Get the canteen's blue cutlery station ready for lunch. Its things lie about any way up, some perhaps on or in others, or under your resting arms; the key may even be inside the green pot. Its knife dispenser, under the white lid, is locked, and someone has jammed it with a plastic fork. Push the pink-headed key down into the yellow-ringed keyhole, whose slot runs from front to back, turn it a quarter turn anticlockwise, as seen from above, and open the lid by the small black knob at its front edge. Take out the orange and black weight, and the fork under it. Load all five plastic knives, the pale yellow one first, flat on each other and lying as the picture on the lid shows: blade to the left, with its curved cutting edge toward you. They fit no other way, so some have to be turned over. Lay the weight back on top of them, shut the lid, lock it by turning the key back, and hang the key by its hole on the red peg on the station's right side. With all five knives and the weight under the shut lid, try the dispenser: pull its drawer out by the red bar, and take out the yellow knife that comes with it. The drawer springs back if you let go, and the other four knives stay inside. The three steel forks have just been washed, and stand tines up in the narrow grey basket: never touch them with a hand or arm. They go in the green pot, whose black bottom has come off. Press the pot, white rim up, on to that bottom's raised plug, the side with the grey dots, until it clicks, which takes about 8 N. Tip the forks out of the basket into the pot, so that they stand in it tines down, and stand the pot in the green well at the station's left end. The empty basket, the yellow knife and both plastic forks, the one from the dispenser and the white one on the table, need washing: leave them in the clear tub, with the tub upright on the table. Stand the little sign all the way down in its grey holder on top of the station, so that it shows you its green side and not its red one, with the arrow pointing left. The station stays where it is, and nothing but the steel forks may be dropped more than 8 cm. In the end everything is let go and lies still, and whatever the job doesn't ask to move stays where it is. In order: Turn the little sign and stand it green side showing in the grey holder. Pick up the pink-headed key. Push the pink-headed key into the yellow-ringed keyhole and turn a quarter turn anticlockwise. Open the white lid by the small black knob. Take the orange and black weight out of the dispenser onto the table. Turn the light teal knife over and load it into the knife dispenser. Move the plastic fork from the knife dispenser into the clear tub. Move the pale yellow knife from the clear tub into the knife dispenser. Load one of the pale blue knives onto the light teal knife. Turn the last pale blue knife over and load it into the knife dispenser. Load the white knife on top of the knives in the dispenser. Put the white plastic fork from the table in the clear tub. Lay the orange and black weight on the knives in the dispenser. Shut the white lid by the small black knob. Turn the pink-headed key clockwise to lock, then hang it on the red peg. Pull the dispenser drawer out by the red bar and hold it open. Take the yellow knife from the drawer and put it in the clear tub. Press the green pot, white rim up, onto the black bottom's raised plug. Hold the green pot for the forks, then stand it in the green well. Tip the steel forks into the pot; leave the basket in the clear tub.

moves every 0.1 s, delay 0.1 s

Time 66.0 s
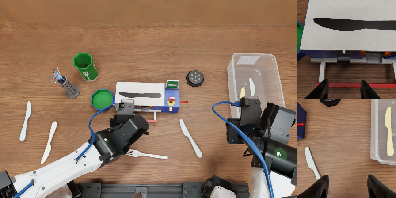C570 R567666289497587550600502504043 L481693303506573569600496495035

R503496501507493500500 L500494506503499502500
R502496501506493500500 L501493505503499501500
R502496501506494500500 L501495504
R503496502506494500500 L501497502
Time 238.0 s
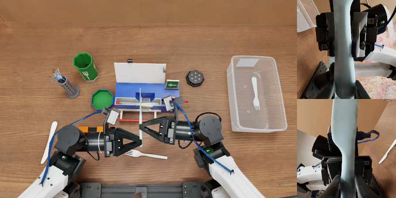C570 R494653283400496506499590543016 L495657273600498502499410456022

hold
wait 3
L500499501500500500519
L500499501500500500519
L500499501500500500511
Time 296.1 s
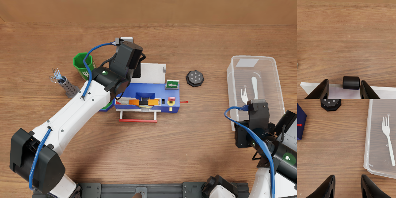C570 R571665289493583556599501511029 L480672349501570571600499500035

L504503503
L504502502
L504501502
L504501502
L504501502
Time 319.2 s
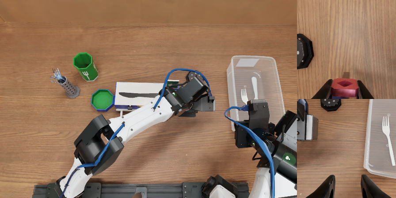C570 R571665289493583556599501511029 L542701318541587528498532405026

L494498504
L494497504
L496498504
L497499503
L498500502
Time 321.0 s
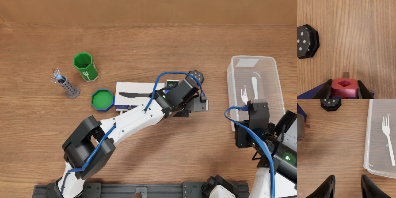C570 R571665289493583556599501511030 L537701319543584533502536407026

L489502499
L490502500
L490502502
L491502503
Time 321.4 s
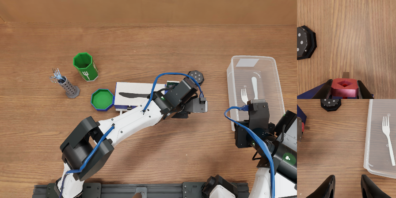C570 R571665289493583556599501511030 L536701318545583532501535406026

L491502503
L490502503
L490502503
L490502503
L491502504
L491502504
L491502504
L491502503
L491502503
L491502503
L491502504
L491502504
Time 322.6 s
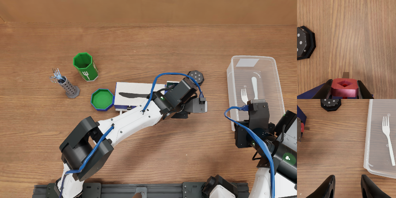C570 R571665289493583556599501511030 L536701318546583531501534406026

L498501504
L505500504
L512498504
L519497505
L520497507
L525496507503499498500
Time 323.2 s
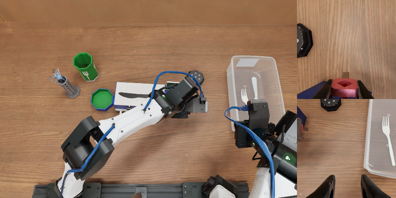C570 R571665289493583556599501511030 L536701317543586529500532405026

L527495507503499497500
L528494506503499497500
L520499503
L512507501
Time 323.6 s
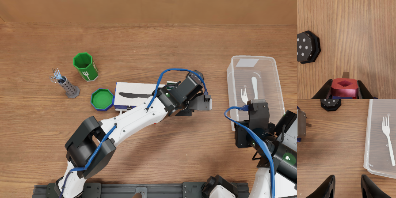C570 R571665289493583556599501511030 L539697319544584532500535406026

L505514498
L502515497
L500517494497500501500
L501515494497500501500
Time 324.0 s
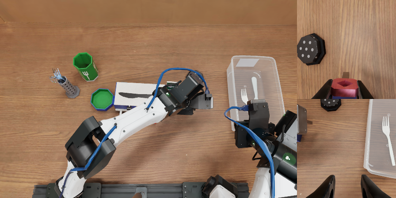C570 R571665289493583556599501511030 L540697320544583533501537407026

L503510496
L503510496
L503510496
L503509496
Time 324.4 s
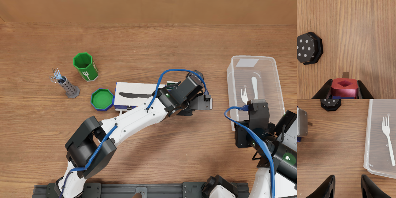C570 R571665289493583556599501511030 L540698320544583533501536407026

L503509496
L503509496
L503509496
L502509496
L502509497
L501508497
L501508498
L500508499
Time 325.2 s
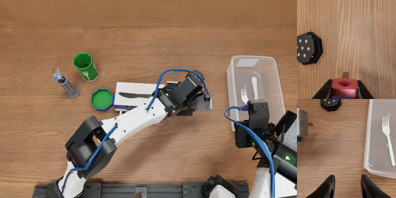C570 R571665289493583556599501511030 L540698320545583533502536407026

L500506499
L499504500
hold
L500497501
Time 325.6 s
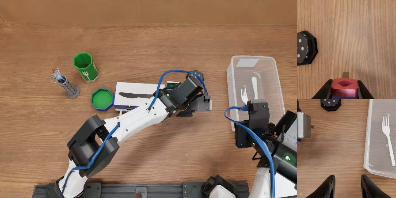C570 R571665289493583556599501511030 L540701319544584531501534406026

L500497501
L500497501
L500497501
L500497500
L500497500
L501497500
L501497500
L497496500
L493495500
L490496500
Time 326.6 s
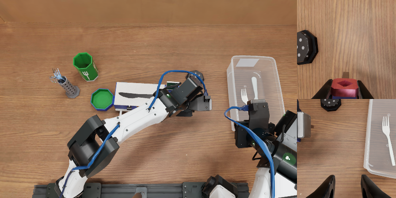C570 R571665289493583556599501511030 L540701319544584531501534406026

L490493500
L491488502502501498500
L489488503
L487490504
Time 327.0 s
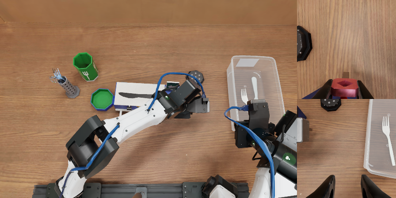C570 R571665289493583556599501511030 L538703318543585530500533406026

L485491506
L486491506
L487492507
L488493507
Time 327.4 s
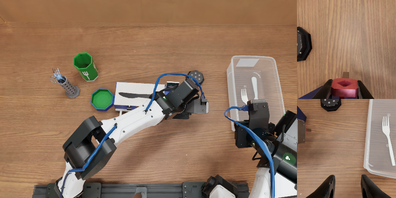C570 R571665289493583556599501511030 L537702317545584529499533406026

L488494507
L488494507
L490495507
L492497507
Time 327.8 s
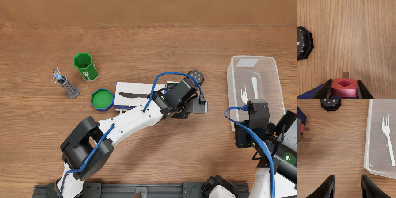C570 R571665289493583556599501511030 L536701317546584529499533406026

L493498506
L493498506
L493498506
L493498506
L493498506
L493498506
L493499506
L493498506
L493498506
L493498506
L500498506
L507497505
L514496506501498501500
L521495507
